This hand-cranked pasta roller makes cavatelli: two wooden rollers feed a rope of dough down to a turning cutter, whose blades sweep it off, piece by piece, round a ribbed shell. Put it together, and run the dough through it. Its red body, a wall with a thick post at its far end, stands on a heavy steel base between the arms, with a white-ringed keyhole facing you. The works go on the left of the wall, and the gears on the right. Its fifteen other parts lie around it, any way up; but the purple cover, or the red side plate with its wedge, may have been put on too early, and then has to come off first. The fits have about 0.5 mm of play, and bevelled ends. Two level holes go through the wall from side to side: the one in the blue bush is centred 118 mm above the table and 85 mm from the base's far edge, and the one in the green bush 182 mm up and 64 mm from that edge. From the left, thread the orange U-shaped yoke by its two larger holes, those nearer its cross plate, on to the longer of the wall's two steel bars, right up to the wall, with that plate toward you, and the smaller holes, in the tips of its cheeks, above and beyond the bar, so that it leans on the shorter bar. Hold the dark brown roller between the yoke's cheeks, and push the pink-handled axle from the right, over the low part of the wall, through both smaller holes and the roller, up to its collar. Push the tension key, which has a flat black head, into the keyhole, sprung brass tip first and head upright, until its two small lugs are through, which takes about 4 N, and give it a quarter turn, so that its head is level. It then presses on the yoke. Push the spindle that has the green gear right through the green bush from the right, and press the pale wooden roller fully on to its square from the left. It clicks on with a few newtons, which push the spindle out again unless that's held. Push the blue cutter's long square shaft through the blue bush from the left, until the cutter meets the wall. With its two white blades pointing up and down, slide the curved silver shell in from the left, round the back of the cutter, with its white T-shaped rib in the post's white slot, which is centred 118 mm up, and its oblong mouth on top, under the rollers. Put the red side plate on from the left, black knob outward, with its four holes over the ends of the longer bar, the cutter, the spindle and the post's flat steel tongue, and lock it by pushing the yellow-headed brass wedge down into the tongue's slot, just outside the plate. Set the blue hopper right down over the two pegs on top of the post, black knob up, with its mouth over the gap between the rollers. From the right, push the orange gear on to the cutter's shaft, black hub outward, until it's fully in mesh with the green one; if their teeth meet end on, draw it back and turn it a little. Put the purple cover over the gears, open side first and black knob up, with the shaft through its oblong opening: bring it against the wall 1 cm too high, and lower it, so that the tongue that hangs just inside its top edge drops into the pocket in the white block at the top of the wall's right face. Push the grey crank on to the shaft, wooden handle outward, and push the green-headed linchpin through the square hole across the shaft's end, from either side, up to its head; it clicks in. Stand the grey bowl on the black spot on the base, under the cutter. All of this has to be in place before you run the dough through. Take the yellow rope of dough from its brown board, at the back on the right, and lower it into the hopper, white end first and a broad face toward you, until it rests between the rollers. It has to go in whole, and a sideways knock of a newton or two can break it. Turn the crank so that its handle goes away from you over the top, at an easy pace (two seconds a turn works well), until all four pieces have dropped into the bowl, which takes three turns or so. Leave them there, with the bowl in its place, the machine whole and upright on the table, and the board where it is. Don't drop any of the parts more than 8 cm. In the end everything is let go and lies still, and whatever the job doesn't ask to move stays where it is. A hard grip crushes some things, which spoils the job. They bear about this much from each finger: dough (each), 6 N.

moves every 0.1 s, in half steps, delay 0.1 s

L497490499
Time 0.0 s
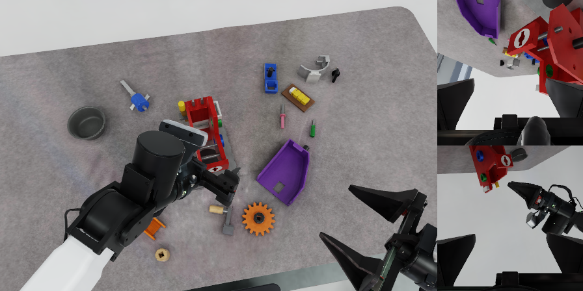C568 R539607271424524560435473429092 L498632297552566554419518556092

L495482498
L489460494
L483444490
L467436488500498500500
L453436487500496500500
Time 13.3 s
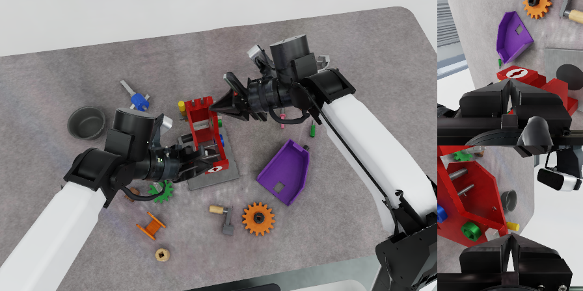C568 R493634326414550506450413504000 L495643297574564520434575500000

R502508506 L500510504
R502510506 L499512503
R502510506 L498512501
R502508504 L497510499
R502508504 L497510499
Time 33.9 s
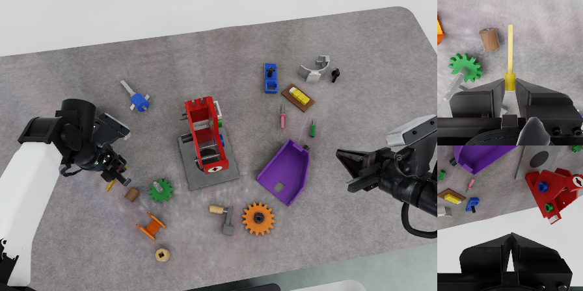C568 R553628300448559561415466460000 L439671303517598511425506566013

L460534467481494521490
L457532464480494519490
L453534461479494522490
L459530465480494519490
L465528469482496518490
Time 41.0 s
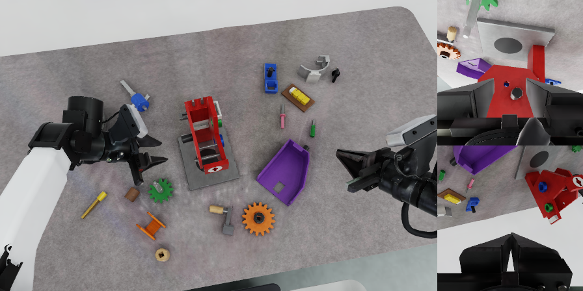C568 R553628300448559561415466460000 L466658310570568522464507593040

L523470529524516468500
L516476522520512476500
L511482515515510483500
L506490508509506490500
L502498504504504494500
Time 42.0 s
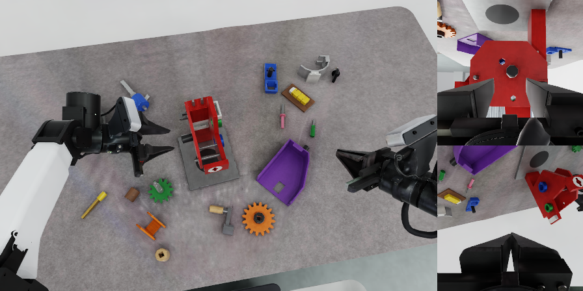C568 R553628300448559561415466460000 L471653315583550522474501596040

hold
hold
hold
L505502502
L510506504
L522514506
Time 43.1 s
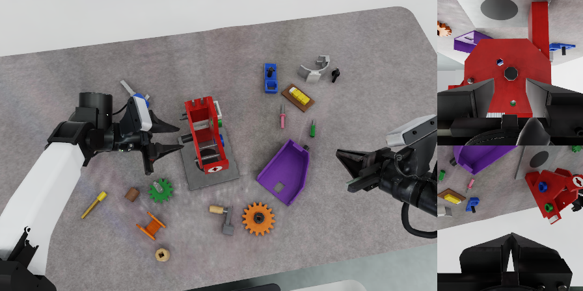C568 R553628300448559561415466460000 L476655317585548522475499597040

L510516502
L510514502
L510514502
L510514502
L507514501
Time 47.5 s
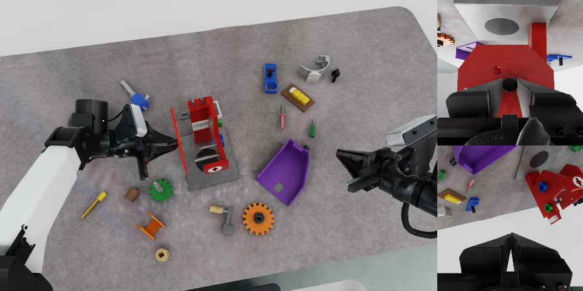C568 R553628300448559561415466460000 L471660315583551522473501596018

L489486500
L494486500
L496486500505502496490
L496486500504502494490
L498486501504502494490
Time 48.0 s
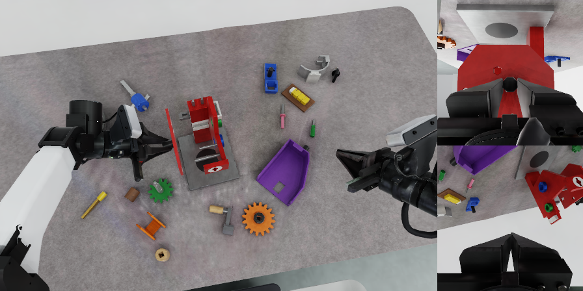C568 R553628300448559561415466460000 L468661315582552522473501596018

L503486501504502494490
L505486502505502496490
L505486502
L505486502
L504486505
L504488505
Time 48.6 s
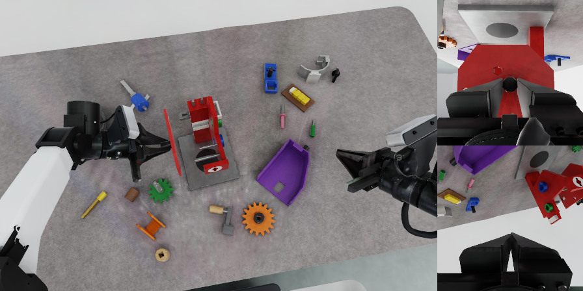C568 R553628300448559561415466460000 L468660314583551522473501596018

L503490503
L502494504
L501496502
hold
hold
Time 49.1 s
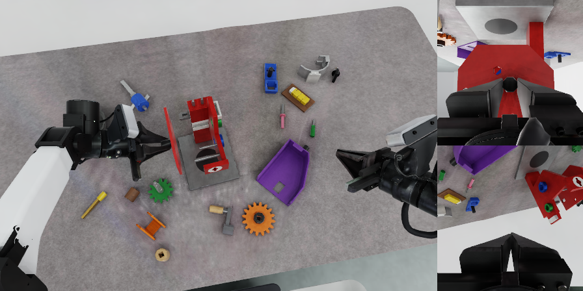C568 R553628300448559561415466460000 L468659315584550523474500597018

hold
L495500504500498504490
L490498506499498509490
L472502511498496522490
L458510513499494535490
L446518510498492542490
L440520506497494545490
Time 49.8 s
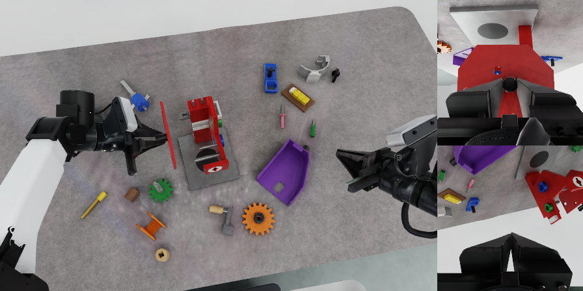C568 R553628300448559561415466460000 L463657318574562526472493596018

L434524502497496545490
L429526497495496545490
L424528495493498546490
L423528491491498547490
L419532488491498545490
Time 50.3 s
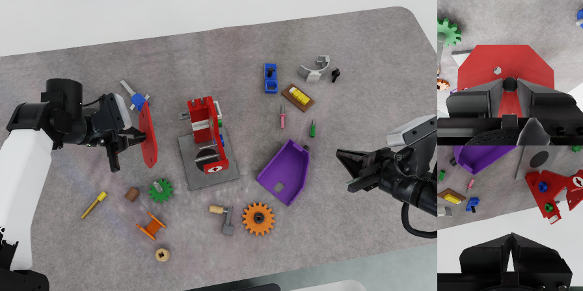C568 R553628300448559561415466460000 L448659319549583527474485595018

L416532485489500546490
L413532484489500546490
L412532482489500546490
L440524486491500530490
L439524484488500529490
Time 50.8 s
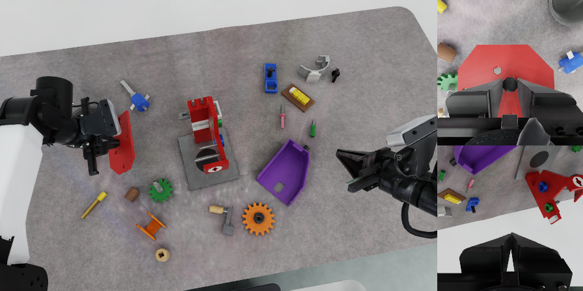C568 R553628300448559561415466460000 L431664317522595522479483596018

L430526482489500535490
L438524482489500531490
L436526481489500531490
L428530478486502534490
L435526479486500530490
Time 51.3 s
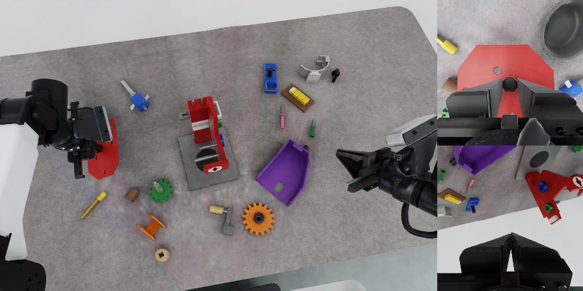C568 R553628300448559561415466460000 L419668314502599517483484597018

L432526476484500530490
L428528472483500533490
L435528473484500530490
L430528473485500532490
L425528470484500535490
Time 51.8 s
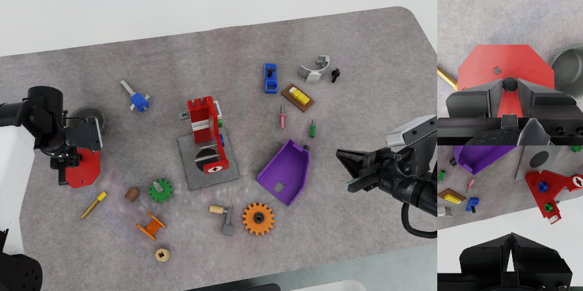C568 R553628300448559561415466460000 L407672310484598509485488598018

L432522472486500530490
L431522468484498530490
L428526463483498533490
L433522465485500532490
L441522468485500528490
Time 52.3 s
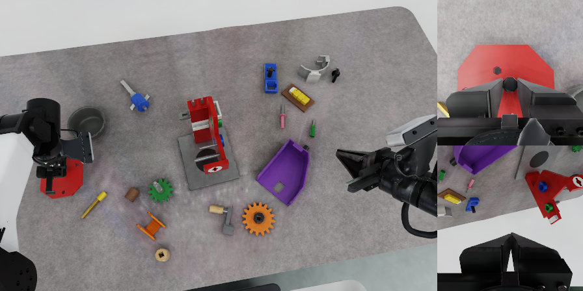C568 R553628300448559561415466460000 L393678305465594501486494599018

L449518471488500524490
L455518471488498522490
L465510478491498519490
L476512484493500514490
L481518486492500512490
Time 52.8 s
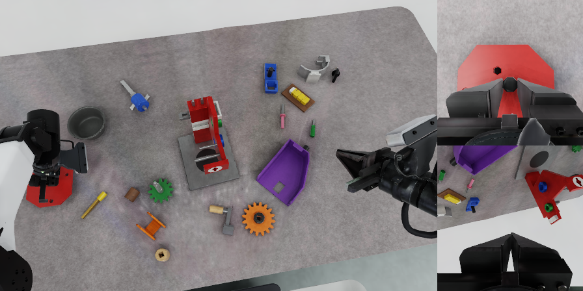C568 R553628300448559561415466460000 L386683301454589496486497599018

L481518486493500509490
L481516486493500509490
L483516485493500509490
L488516486493500509490
L488516488492500508490
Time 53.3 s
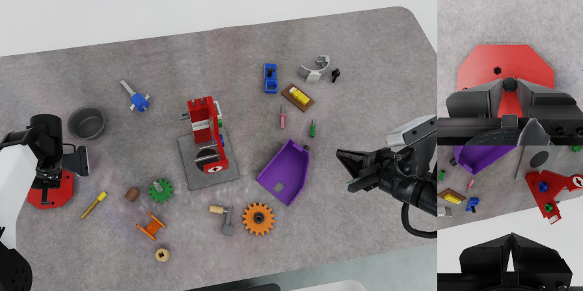C568 R553628300448559561415466460000 L385686300453588496486497599018

L489512489492500508490
L489510489492500508490
L491508489493500505490
L493508488493500505490
L494508490493500505490
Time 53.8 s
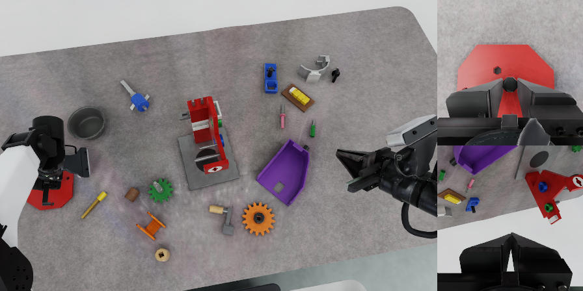C568 R553628300448559561415466460000 L384687300452587496486497599018

L493508488493500505490
L493508488493500505490
L496506491
L497504493
L498504494
L498504494
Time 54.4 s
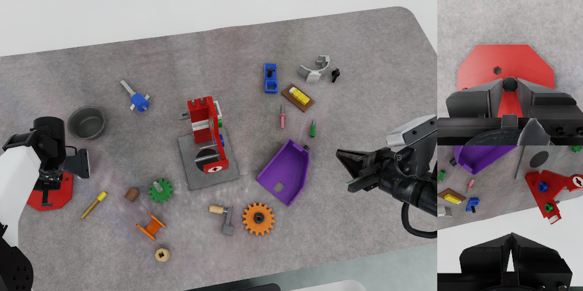C568 R553628300448559561415466460000 L383687299450586495487498599018

L498504496
L499502498
L499502498
hold
L499502498499500498514
L501502497499500498514
L501502497499500498511
L502494504
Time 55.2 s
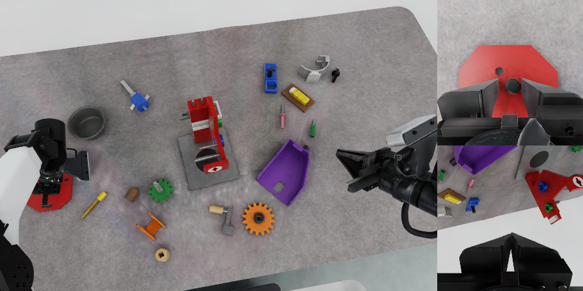C568 R553628300448559561415466460000 L383689298450586493486501599030

L502494506
L502494506
L502494504
L503492503
L503490503
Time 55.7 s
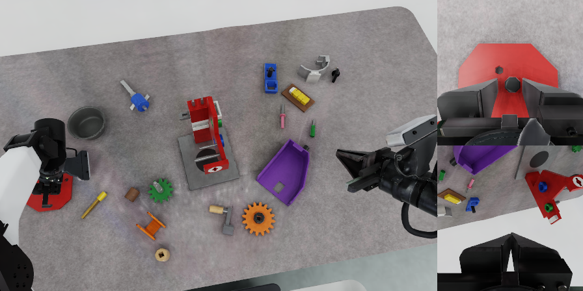C568 R553628300448559561415466460000 L383689298451587493486500599030

L510480502
L514470503
L521460504
L523456503
L520464500
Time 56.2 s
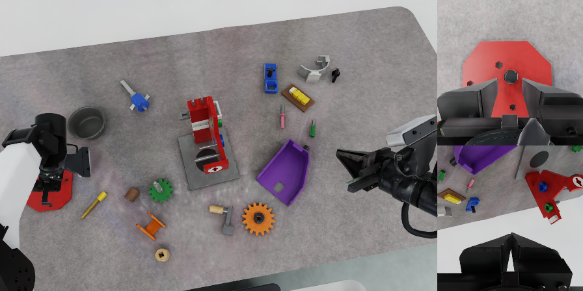C568 R553628300448559561415466460000 L386683299451587494487500599030

L513472499
L506484498
L502492499
L500496500
hold
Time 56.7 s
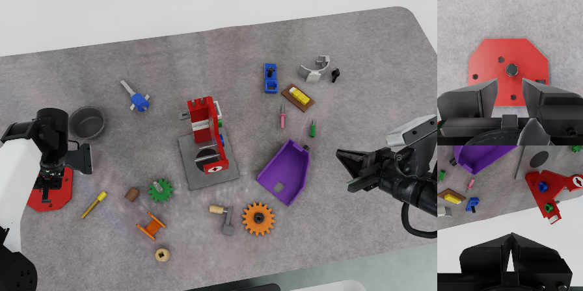C568 R553628300448559561415466461000 L389679299451587493487500599030

L501496502
L501496502
hold
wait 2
R487504495497498499500 L499496498504496500500
R475510491494494496500 L503494497507494497500
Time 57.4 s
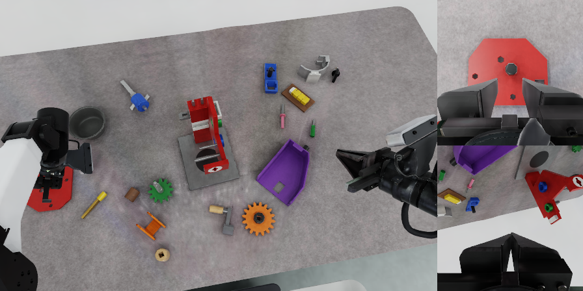C568 R552628300448560561415466460000 L389678299451587494486500599030

R456522482490488491514 L507490495513488490500
R444530475487484490506 L510490494518484486500
R450526478487486490500 L510492494516484487500
R451528481489488489507 L511492495516484487500
R445532482491486489510 L513492495517484484500
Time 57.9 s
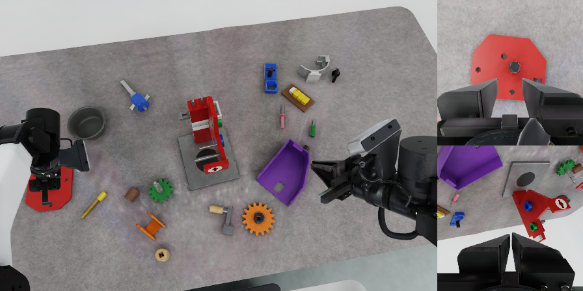C568 R541634295445567550418468453005 L391675298456590498477491597030

R442534481491486489506 L511490495519482483500
R441536483493486488517 L511490495519482483500
R440536486495486487516 L513492495519482483500
R438536487496488486508 L513490495519482483500
R438536487497490488515 L511488495519480483500
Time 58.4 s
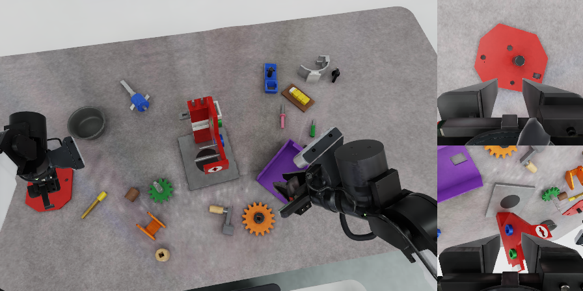C568 R524644289447577535423473442027 L394672295468594506461481590030

R437532489500490489515 L509488496517480484500
R438532491500490489508 L511488495517480484500
R437532489502490490514 L511490495518480482500
R435532490502492490513 L509488496518480482500
R435530490503492492507 L509488496519480483500
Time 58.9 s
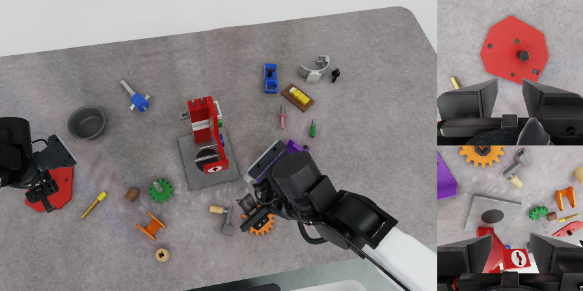C568 R510652286451582529427479435051 L395669294476596513446476581031

R435530490503494492508 L509488496519480483500
R433530489503494492508 L510486498519480483500
R433530489503494492500 L507486497518480482500
R434532488505496491500 L509486496518480482500
R436532487506496493500 L507486497516480482500
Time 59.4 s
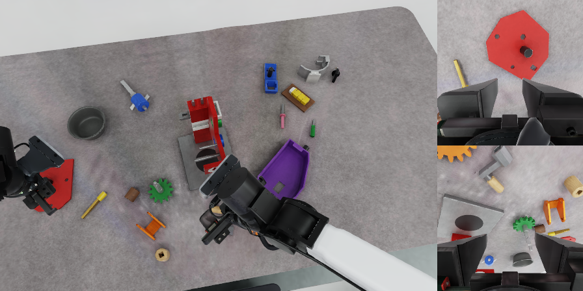C568 R494660282455585527431486429062 L397665291485596522431474568031

R436532486506496493500 L507484497517480484500
R436532486506496493500 L507484495518480482500
R436534486506498493500 L507482495520478481500
R445530488505500496500 L507484497518480482500
R459524491503500497500 L507480497520478481500
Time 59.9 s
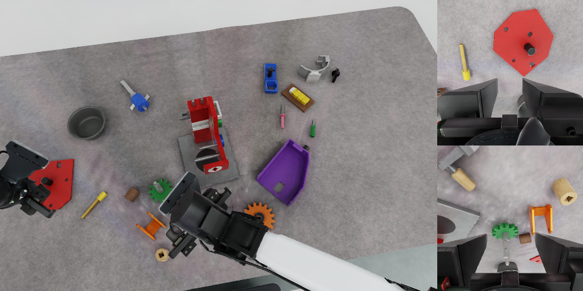C568 R479668277458587527434492425062 L399661289492595531418476552031

R466520492503500497500 L506478493521474478500
R481512497 L505474491524470475500
R494506500 L505472491524470475500
R498502505 L505470491524470475500
R498502505 L505468491524470475500
